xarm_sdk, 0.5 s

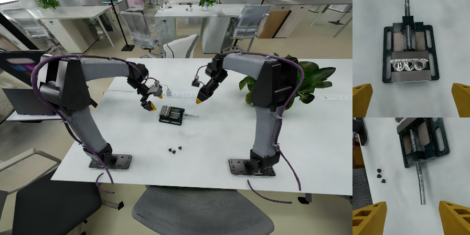R 320 -103 128, -40 57 -72, 71 -30 -63, 59. L 319 137 109, -16 -62 -76, -97 22 2, 93. Camera -79 2 554, 55 4 -83, 4 -100 -2
right.set_servo_cartesian([320.2, -103.0, 128.1, -138.5, -16.9, 53.0])
right.set_gripper_position(536)
left.set_servo_cartesian([319.2, 137.2, 109.1, 178.7, -40.1, -102.1])
left.set_gripper_position(845)

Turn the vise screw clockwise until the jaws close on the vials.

right.set_servo_cartesian([319.9, -103.1, 128.1, -138.5, -16.9, 53.0])
right.set_gripper_position(545)
left.set_servo_cartesian([321.5, 136.5, 110.0, 179.5, -40.2, -102.6])
left.set_gripper_position(850)
